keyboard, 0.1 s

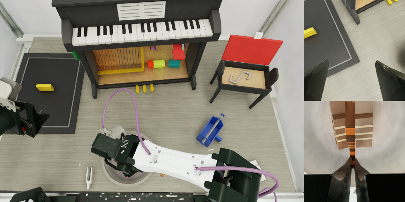R -52 766 110, -10 98 14, 82 1 57, 8. L -334 578 246, 35 50 79, 91 0 -40, 80. Camera 826, 1 90 43, 100 -2 0

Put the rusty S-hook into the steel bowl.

R> x8
